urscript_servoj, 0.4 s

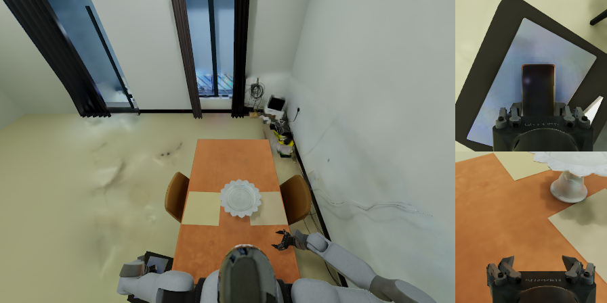R joints 24 -3 -98 121 46 -14 -25, 320 -242 112, 32 55 -77, 87 -50 0, 84. L joints 53 -35 60 -31 -106 23 18, 166 626 -285, 1 -2 -100, 35 -94 2, 56. Camera -54 36 1300, 70 2 -72, 2 -100 -1
servoj([0.4165, -0.0561, -1.7114, 2.1039, 0.7960, -0.2486, -0.4297]) # right
rq_move(45) # right
servoj([0.9173, -0.6127, 1.0397, -0.5460, -1.8454, 0.4028, 0.3229]) # left
rq_move(114) # left

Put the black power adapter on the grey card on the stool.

servoj([0.9254, -0.6731, 1.0505, -0.4211, -1.8319, 0.4058, 0.3686]) # left
rq_move(40) # left
